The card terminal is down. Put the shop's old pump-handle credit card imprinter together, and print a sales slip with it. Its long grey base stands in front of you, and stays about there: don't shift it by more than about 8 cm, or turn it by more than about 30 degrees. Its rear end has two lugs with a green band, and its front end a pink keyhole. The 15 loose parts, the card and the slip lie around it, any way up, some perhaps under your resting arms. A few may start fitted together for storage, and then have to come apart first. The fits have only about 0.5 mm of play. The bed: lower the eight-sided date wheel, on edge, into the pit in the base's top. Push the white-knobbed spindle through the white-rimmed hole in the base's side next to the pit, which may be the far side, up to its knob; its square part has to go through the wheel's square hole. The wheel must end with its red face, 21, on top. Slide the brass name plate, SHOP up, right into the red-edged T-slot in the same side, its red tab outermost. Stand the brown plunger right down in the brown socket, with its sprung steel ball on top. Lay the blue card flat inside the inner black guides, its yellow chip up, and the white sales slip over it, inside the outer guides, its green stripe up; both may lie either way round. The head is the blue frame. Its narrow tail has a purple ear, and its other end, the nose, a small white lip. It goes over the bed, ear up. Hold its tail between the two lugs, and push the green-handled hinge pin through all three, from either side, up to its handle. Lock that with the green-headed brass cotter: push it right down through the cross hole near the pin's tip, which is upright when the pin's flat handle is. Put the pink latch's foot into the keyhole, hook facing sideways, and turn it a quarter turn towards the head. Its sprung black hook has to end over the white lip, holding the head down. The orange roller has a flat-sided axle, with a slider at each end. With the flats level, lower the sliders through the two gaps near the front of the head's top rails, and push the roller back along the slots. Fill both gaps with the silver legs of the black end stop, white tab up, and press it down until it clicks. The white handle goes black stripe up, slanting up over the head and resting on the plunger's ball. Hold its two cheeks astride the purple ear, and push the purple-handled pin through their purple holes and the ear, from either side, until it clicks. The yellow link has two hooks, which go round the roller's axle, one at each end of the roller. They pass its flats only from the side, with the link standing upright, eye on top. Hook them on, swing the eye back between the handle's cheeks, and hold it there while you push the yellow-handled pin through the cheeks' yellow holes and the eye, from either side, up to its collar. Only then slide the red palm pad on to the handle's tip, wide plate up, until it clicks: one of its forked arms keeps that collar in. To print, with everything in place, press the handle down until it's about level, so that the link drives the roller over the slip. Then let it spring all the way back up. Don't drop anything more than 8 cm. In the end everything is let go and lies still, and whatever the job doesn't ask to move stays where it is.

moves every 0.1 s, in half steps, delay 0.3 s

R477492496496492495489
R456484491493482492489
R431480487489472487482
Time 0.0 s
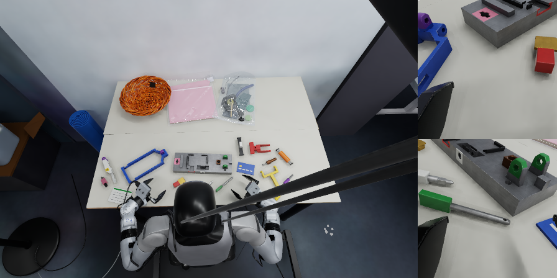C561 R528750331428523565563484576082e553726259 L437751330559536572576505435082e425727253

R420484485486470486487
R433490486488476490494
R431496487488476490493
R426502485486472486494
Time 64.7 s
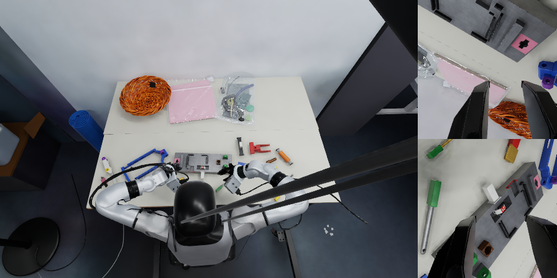C561 R507729331432573510438437546040e566682297 L458731345519579559415543470024e412682292

R448526515493520470500 L452472507501482474500
R455522510493516475500 L456476508501484480500
R463526516494522472508 L458476507501486478500
R453528517493524469508e411520571 L450472510501482474500
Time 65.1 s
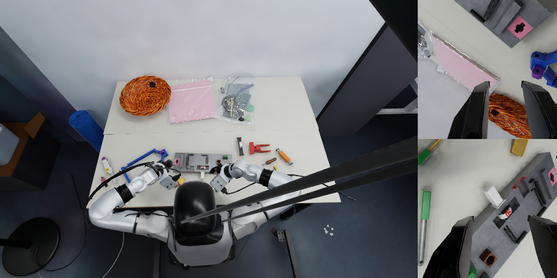C561 R495733332444582511434448554042e560685307 L448725347522575563426555460024e410681284

R456522514495516474500e422518559 L454476508501482478500
R463518527497524474500 L456474508502482476500
R451516529498524471500 L448470509502480471500
R454516519498518477500 L454476508502482476500
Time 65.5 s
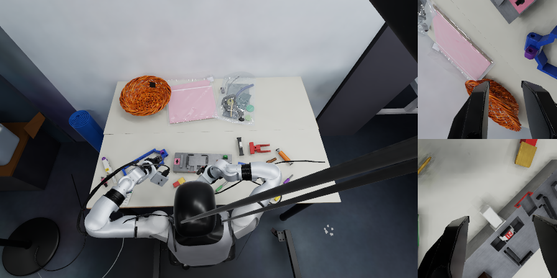C561 R485738332462592508432466565049e544689321 L439720348525570567440565454024e410680276

R463520527497524475500 L452474509502482476500
R456518525497522474500 L450474508502480476500
R451514518498516477500 L452476507500482477500
R467512527499520481500 L460482506499484479500
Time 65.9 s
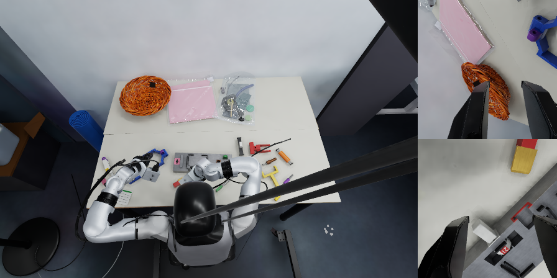C561 R476742334477597508435479573049e527690326 L431714350527564571455574450024e410679273

R470510522498516484500 L466484506499486481500
R471506519501512485500 L468488505499488485500
R477502519502510489500 L472490504500490487500
R483500517503506490500 L477494502498490490500
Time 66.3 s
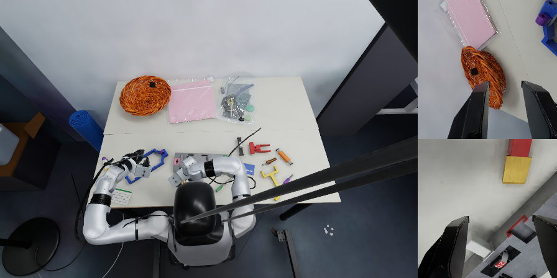C561 R468746335490599505439490579049e514691325 L424709352528560575468579448024e410679272

R484500514502506493500 L484496502498492490500
R484500514504504492500 L484498502498494490500
R484500514504504492500 L482496502499494492500
R485498516505504492500 L484496502499494492500
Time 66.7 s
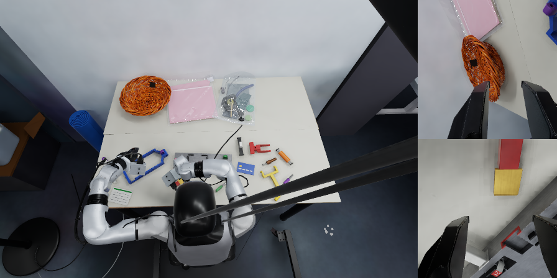C561 R465747336496600502443496582049e506691323 L421707352527558577475581447024e410679272

R487498517506504493500 L485498501497494492500
R494496517507502495500 L492502501497496492500
R500494517508500497500 L496504501498496494500
R501492515508498497500 L498504501
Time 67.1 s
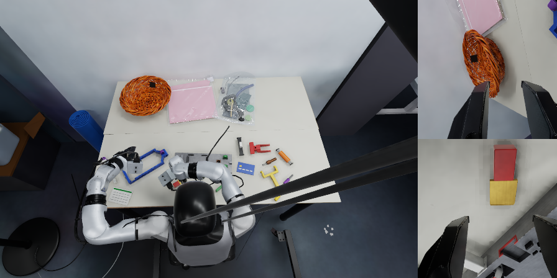C561 R462748336500600501445499583049e502692321 L418706353527557578479582447024e410679272

R500492511508498497500 L500504500
R500492513508498499500 L498506501
R500494511508498499500 L498506501
R501496508 L498506501
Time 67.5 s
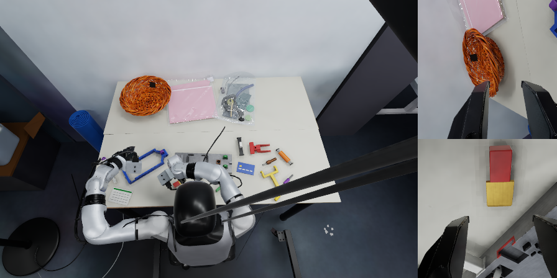C561 R462748336500600501445500584049e500692320 L418706353527557578480582447024e410679272

R500496506 L497504499
hold
hold
hold
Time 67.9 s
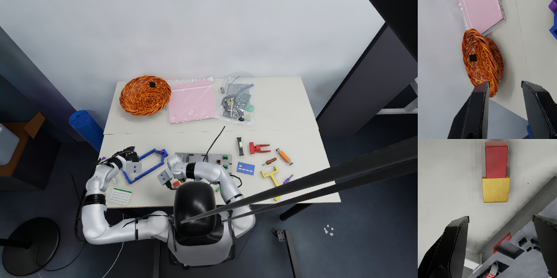C561 R462748337501600503444498583049e500692320 L418706353527557578481582446024e410679273

hold
R502520499496500501500
R503538497493500505500
R502532499495500504500
R500528500497498503500
R501528502496498501500
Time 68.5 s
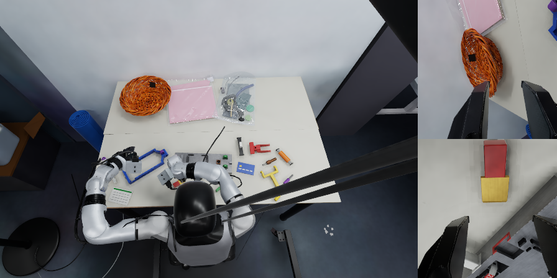C561 R462751337500600501445499583049e500694320 L418707353527557577481582446024e410679273

R501526497
R500520500
R500520500
R499522498
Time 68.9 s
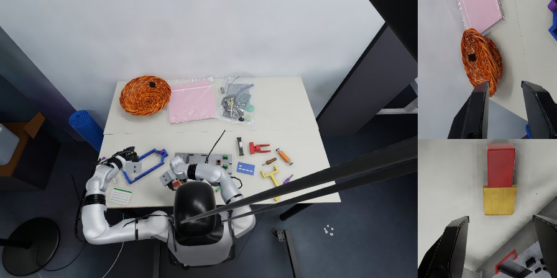C561 R462755337499600499444500583049e501697320 L418707353527557577481582446024e410679272

R502514499
R502512499
R501516497
R502520499
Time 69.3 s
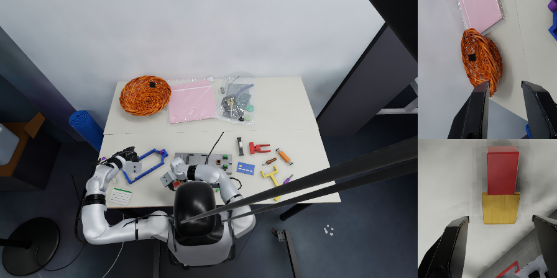C561 R462758337499600500444500583049e500699319 L418707353527557577481582446024e410679272

R499516498
R500510500
R501506497
R501504497498500501464
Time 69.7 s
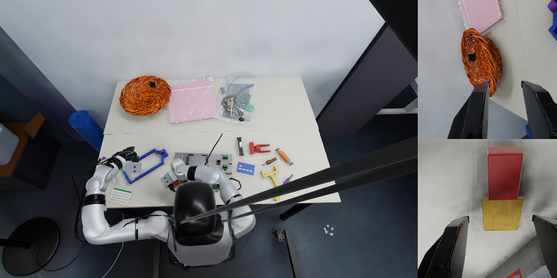C561 R462760337499600499444500583049e500700319 L418707353527557577481582446024e410679272

R500504496498500501464
R501504497498500501478
R501502497498500501488
R501502497500500500488
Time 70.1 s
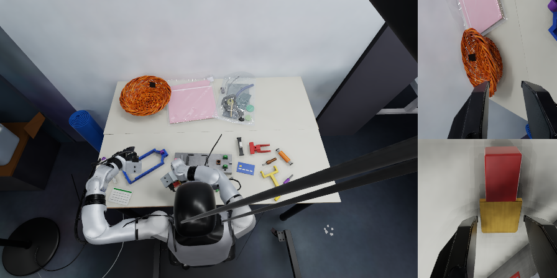C561 R462761338499600500444499583027e500700318 L418707353527557577481582446024e410679272

R501502497500502500488
hold
hold
hold
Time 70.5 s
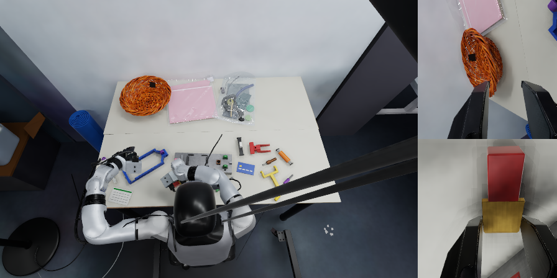C561 R462761338498600500444499583027e500700318 L418707353527557577481582446024e410679272

hold
R502476499499500503490
R502452499
R505438502502498518490
R510440503503496531490
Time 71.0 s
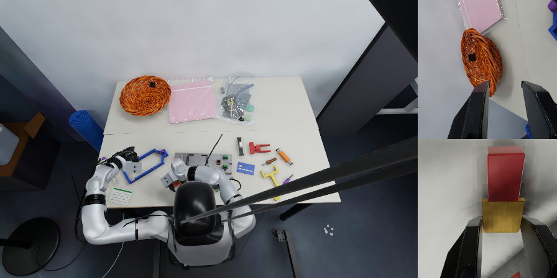C561 R463760338498600500444499583027e502699320 L418707353527557577481582446024e410679272

R515444505504494541490
R506444498505490547490
R504442500507490548490
R503438501508490550490
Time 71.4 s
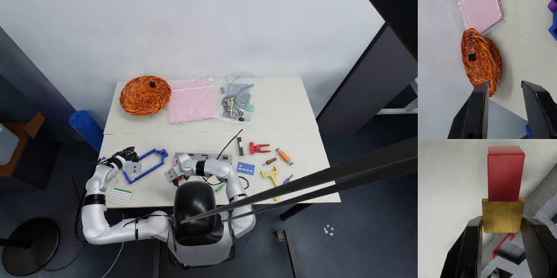C561 R468751341485599503446489584027e514696324 L418707353527557577481582446024e410679272

R501438504508490550490
R502438506509490552490
R502438510511492552490
R502436510512490551490
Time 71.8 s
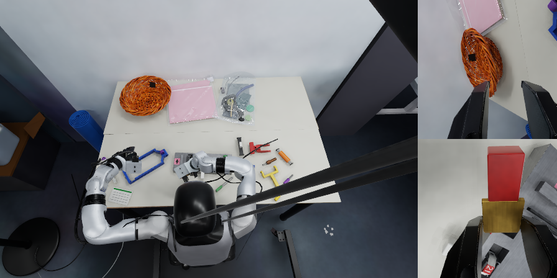C561 R473743344457590506451471582027e533697325 L418707353527557577481582446024e410679272

R503436509512490551490
R507436512513492553490
R507436514511492553490
R508436516513492553490
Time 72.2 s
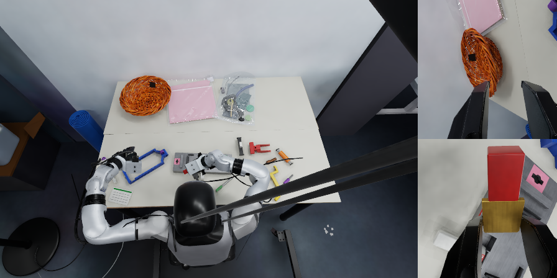C561 R478737346434575509460455580027e546700320 L418707353527557577481582446024e410679272

R511438519513494553490
R516440520513496553490
R518440521513496553490
R521442522513496553490
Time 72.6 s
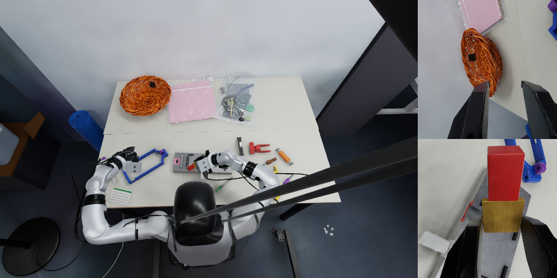C561 R481733348418556510471444577027e553704315 L418707353527557577481582446024e410679272

R518448519512498545490
R512456515511498536490
R511460513509498529490e492524495
R508466510508498527490
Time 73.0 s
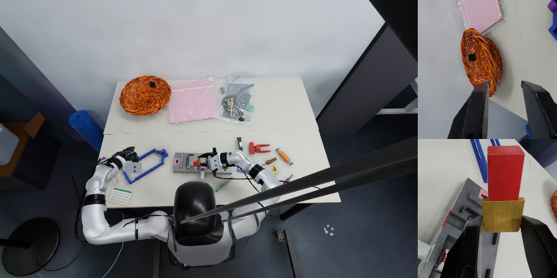C561 R485728350406532510486435575027e555708311 L418707353527557577481582446024e410679272

R510468511507500525490
R513472512509500524490
R508474510505500519490
R504478505505500513490
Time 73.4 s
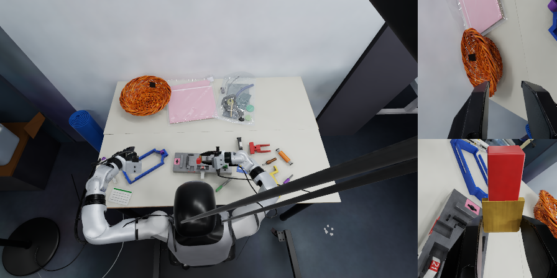C561 R487726352402519510494432573027e553713310 L418707353527557577481582446024e410679272

R501478504503500508490
R499480503503500508490
R499480503502500506490
R499480503502500506490
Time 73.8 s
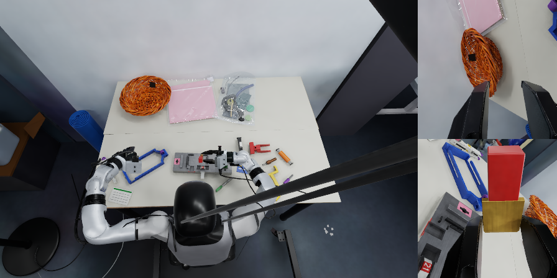C561 R488725353401514510498430572027e552714310 L418707353527557577481582446024e410679272

R498484501
R498488501
R500494500
hold
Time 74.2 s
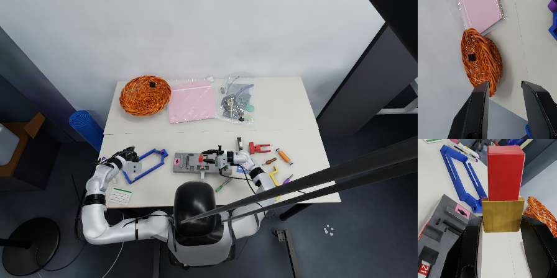C561 R488723353401511511500430572027e552714310 L418707353527557577481582446024e410679272

hold
hold
L526502497496506495500
L553506493493510488500
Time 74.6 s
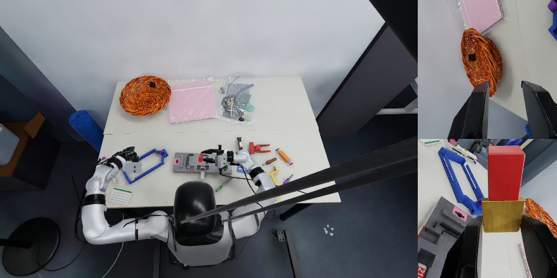C561 R488723353401511511500430571027e552714310 L418707353527557577481582446024e410679272

L578508491491514482507
L586506490492514479507
L581504489492514479500
L584504490492514479500
L586504492492514479500
